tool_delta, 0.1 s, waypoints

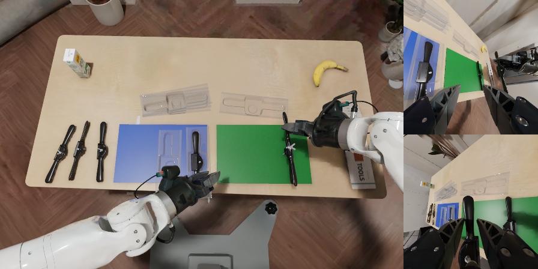R 236 693 223, -59 73 33, 78 63 1, 24. L 15 707 99, 69 50 52, 63 -77 -11, 42. Camera 854, -1 96 29, 100 1 0

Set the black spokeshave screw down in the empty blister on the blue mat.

R494458515524501509476 L504526512479494486501
